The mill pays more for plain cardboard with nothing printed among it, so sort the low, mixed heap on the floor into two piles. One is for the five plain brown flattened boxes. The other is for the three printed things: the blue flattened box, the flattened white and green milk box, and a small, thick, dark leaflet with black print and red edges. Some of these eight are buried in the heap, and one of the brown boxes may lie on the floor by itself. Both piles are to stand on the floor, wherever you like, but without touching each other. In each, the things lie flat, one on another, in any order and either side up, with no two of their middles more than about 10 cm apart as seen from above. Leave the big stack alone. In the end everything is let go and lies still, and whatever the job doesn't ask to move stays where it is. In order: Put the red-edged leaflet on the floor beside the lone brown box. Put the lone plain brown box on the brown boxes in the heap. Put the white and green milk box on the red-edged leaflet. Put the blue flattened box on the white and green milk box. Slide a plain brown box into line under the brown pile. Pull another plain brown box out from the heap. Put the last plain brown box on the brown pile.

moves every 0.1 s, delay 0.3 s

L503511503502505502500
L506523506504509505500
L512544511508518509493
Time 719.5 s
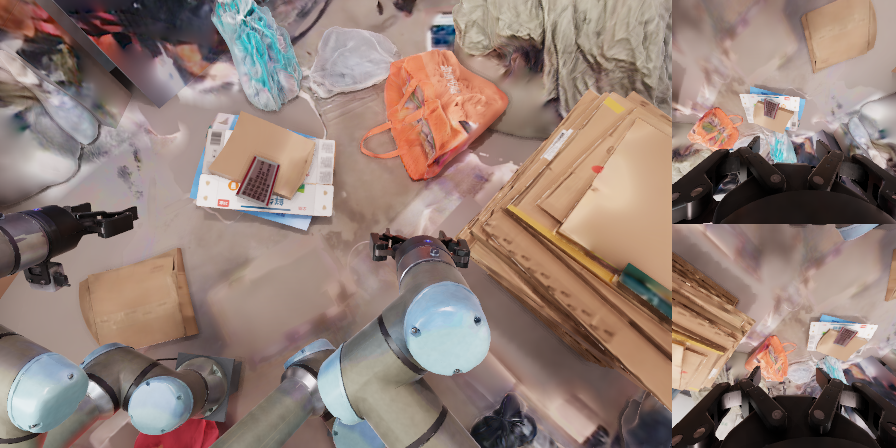C575 R526655284505587549400501510087 L388654299507586550401501513087

L516555515510522512493
L519566518513527515488
L520568519514527517494
L519571518515527518489
L520572519515527518494
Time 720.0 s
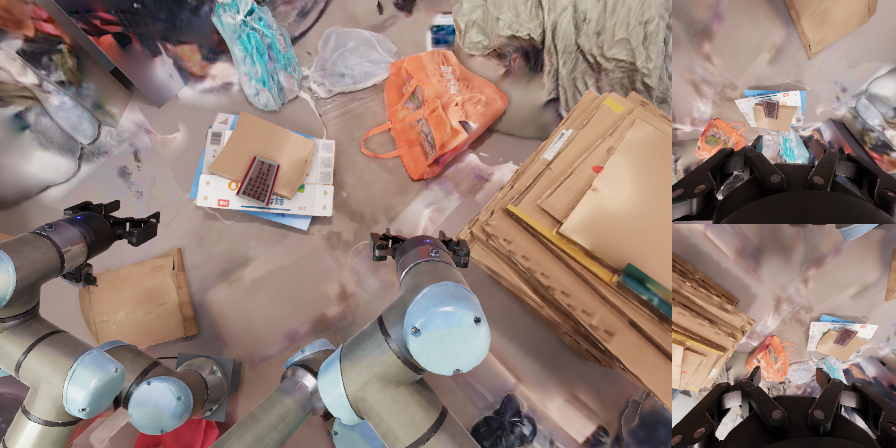C575 R526655284505587549400501510087 L392667302509583555405490530081

L519570518516525518490
L519567518516524518495
L516559515515519517492
L514554514514517516500
L513547512513514514493
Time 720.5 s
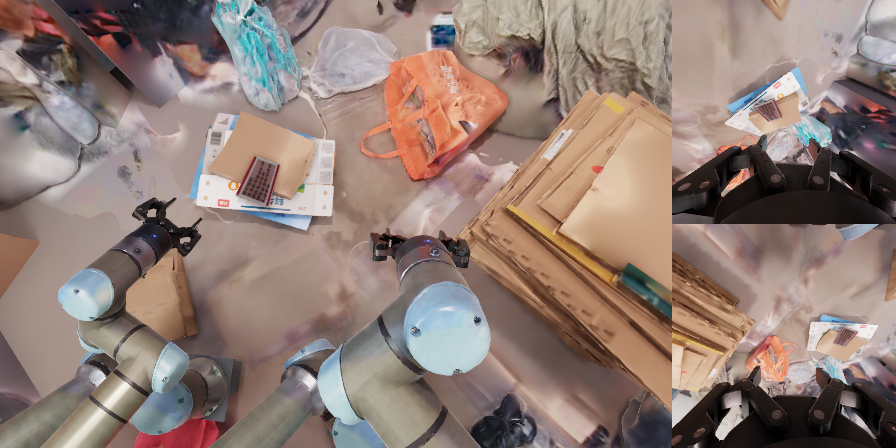C575 R526655284505587549400501510087 L402701312515570570435453560067

L512545511512514513500
L512541510511512512494
L511541510511511512500
L512544511513511514494
L512547512514512515500
